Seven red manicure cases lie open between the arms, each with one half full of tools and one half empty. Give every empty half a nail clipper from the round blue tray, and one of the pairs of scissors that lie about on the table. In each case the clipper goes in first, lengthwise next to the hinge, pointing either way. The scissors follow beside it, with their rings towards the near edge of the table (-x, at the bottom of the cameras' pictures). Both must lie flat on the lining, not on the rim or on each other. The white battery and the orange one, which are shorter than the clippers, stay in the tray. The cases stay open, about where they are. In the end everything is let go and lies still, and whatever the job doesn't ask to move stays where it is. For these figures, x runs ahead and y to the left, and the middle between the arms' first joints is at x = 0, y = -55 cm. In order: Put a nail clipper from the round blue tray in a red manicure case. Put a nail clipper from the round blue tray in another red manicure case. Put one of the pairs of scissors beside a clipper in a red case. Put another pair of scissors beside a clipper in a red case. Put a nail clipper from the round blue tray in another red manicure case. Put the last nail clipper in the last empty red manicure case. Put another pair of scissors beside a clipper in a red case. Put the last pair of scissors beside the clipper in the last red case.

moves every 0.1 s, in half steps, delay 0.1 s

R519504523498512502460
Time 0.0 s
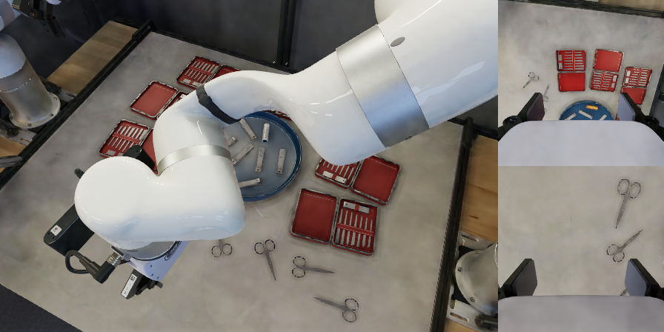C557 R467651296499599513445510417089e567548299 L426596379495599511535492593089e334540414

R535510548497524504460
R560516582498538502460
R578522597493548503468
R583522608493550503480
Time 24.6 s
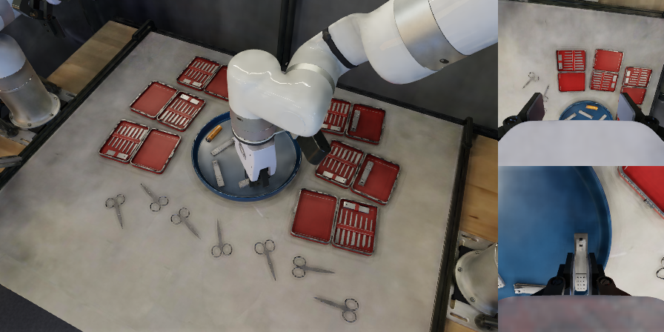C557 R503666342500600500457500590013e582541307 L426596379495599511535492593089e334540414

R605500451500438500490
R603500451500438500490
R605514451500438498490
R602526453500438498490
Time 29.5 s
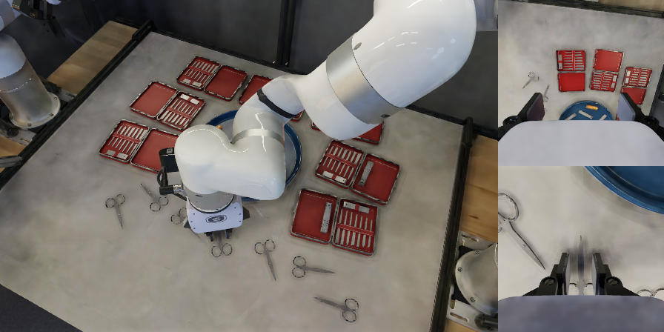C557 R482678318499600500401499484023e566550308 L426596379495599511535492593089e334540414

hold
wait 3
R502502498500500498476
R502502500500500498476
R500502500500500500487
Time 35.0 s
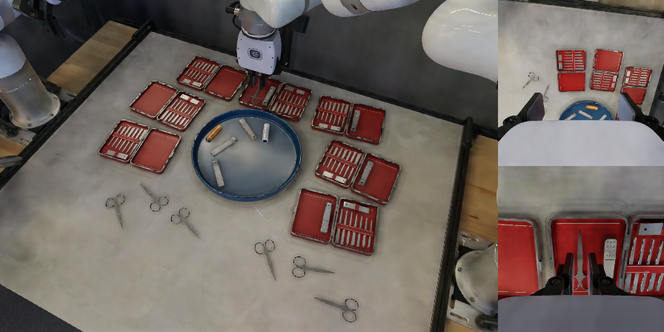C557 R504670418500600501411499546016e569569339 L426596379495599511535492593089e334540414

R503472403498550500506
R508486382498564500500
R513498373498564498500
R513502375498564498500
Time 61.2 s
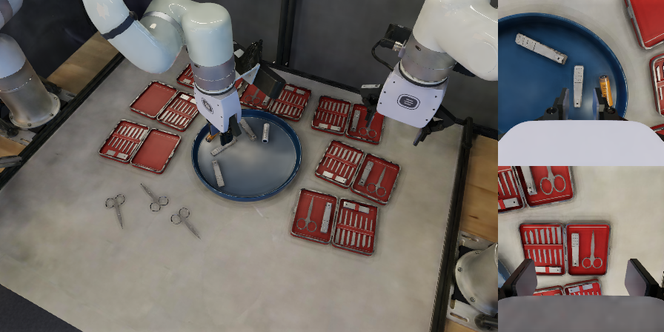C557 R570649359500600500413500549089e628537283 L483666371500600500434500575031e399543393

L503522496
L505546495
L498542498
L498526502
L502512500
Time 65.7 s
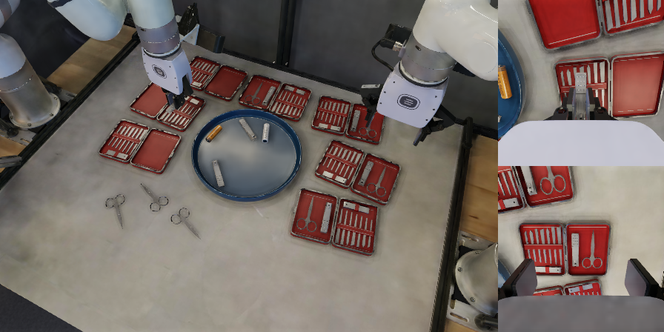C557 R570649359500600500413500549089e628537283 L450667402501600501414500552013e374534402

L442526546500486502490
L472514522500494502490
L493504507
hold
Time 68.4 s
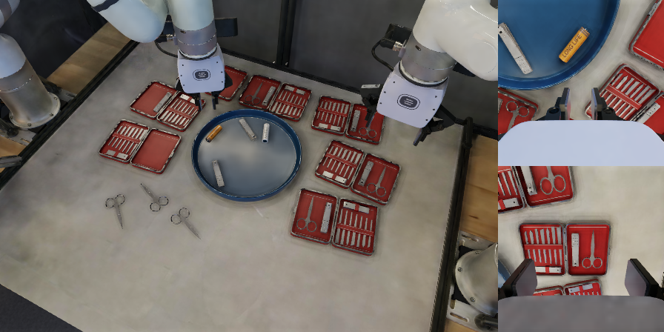C557 R570649359500600500413500549089e628537283 L479665392499600500402500480027e393539398

L610500454500454498500
L584496464500466498500
L562492477500480498500
L532494491500490498500
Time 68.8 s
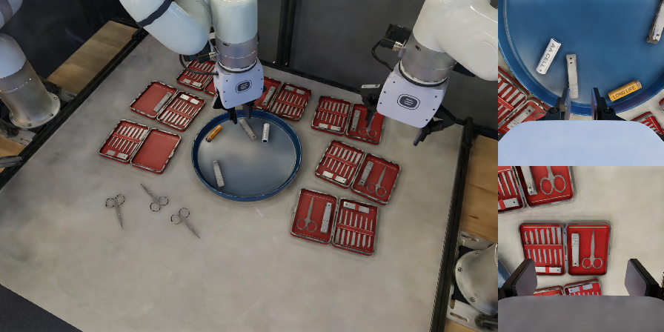C557 R570649359500600500413500549089e628537283 L496664384500600500411500455027e404545394

L510498498
hold
hold
L500530500
L500558500
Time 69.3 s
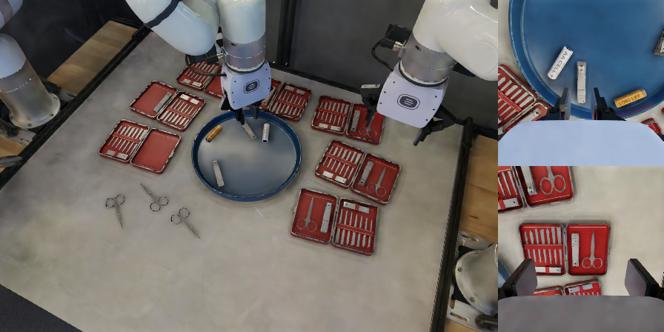C557 R570649359500600500413500549089e628537283 L498666384502600500411502454027e407547393

L492554501
L494532499
L500514498
L498508500
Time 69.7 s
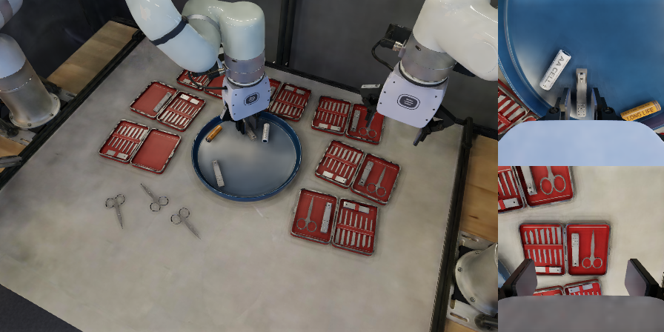C557 R570649359500600500413500549089e628537283 L497674384500600501411501454027e410550392

L500504500500500502473
L500502500500500502473
L502500498498500500485
L500500498498500500488
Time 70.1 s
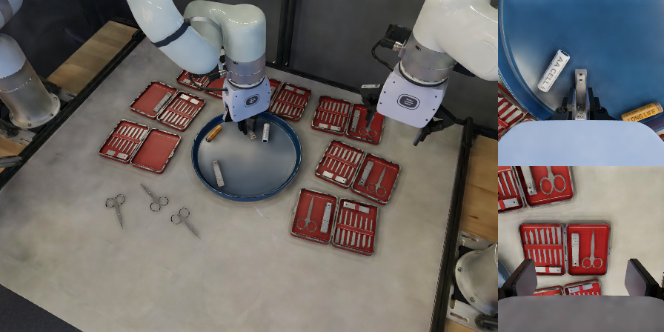C557 R570649359500600500413500549089e628537283 L497674384500600500411500454013e410550392

L500500500500500500488
L500500500500500500488
L500480500
L500458500
L494450525500514498490
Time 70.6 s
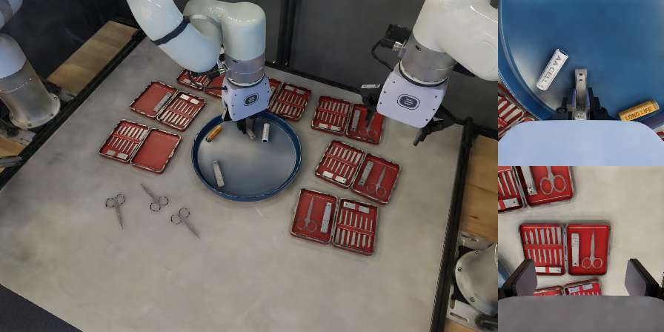C557 R570649359500600500413500549089e628537283 L497671384499600500411499454013e408548393

L484454550500530498490
L465476582500542500490
L457492599500554500490
L449500608500554500490
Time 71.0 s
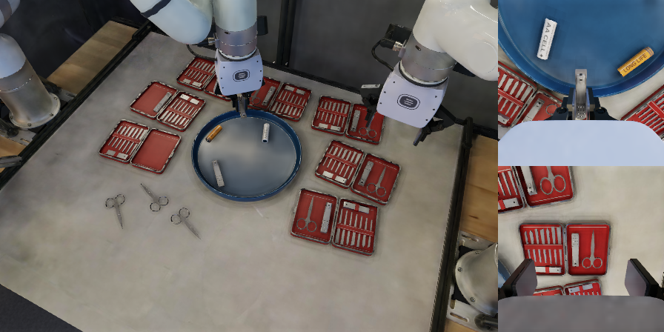C557 R570649359500600500413500549089e628537283 L491665399500600501401500487013e402544398

L451498606498556500490
L451512606500556500490
L453524606500554500490
L460528579500540502490
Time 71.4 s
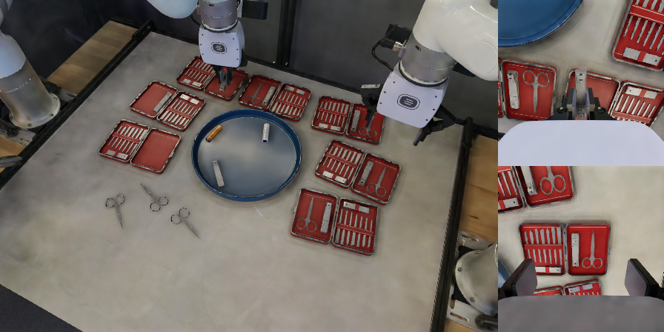C557 R570649359500600500413500549089e628537283 L481668422500600500406500535013e398541405

L473526557500524500490
L486516526500512502490
L493508507
hold
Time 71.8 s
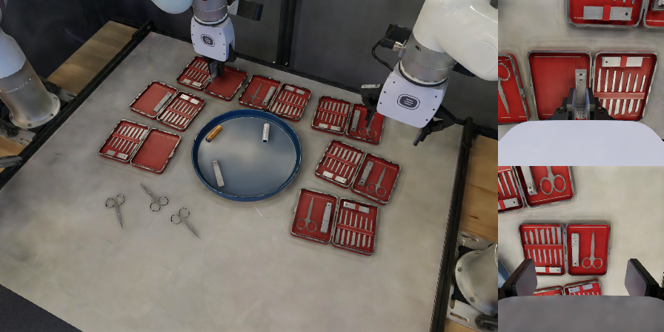C557 R570649359500600500413500549089e628537283 L477671429500600500410500544013e398542408

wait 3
L502510500
L502520498
L498518498
L498510500
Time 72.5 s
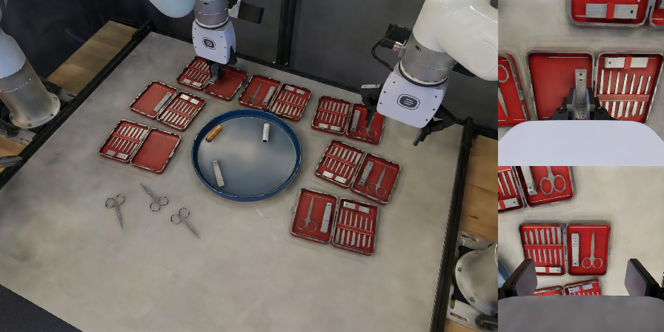C557 R570649359500600500413500549089e628537283 L478674429500600500410500544013e400542408

L500504500500500498514
L498502500500500500507
hold
hold
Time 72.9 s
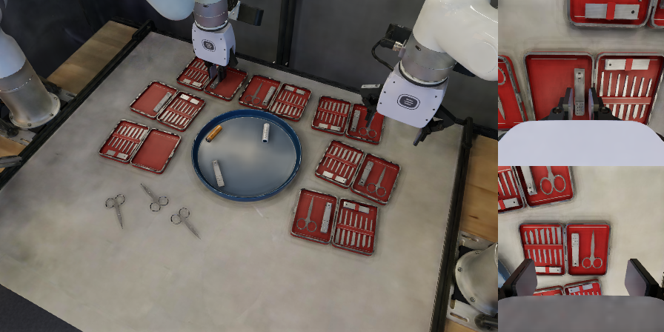C557 R570649359500600500413500549089e628537283 L478674429500600500410500544020e400543408

hold
hold
L500478500
L500458500
L506452475501492496506
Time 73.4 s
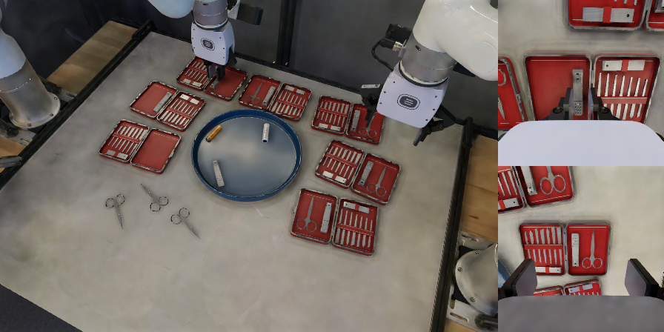C557 R570649359500600501413500549089e628537283 L477670428499600500410499544019e398541407

L506458446500484498506
L504478408500480500500
L507494388500474498500
L501502377500474500500
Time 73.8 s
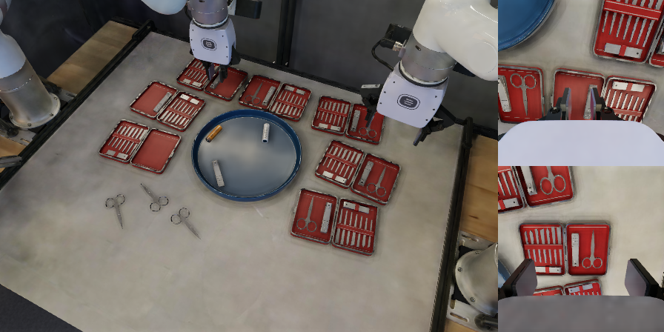C557 R570649359500600501413500549089e628537283 L479665411501600500404500526025e393539403

L502500379500474500500
L504498379500474500500
L504500379500472500500
L504502379500474500500
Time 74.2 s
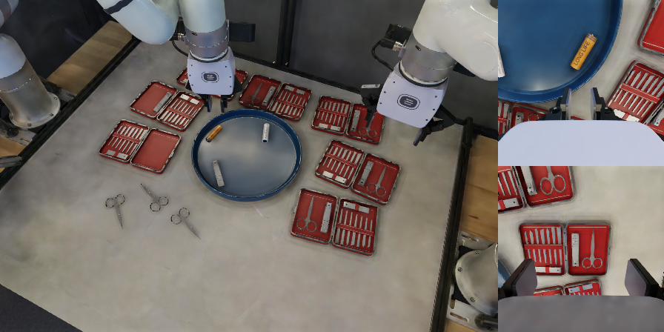C557 R570649359500600501413500549089e628537283 L480665386501600500400501502025e394540397

L504502379500474500500
L505500377500472500500
L505500377500474500500
L504504406500482500500
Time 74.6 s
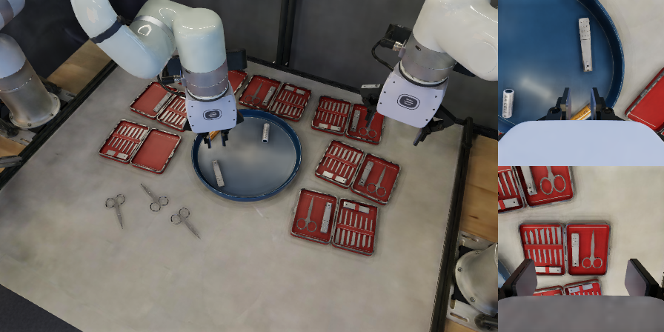C557 R570649359500600501413500549089e628537283 L480665360500600501402501478025e397542390

L504510436500488500500
L502508472500494500500
L501504492
hold
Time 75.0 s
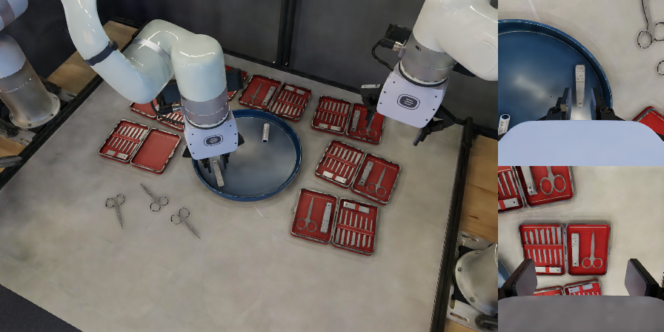C557 R570649359500600501413500549089e628537283 L481666352500600500404501473025e399544386

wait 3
L500522502
L500542502
L495542503
L496528501
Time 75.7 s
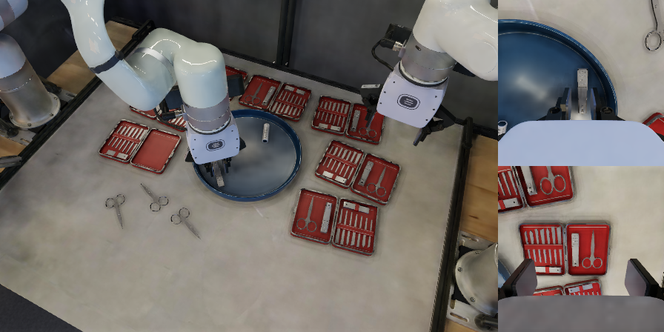C557 R570649359500600501413500549089e628537283 L481671352501600500404501473025e401545386

L498516500
L498510500
L498504500500498502475
L498502500500498502475
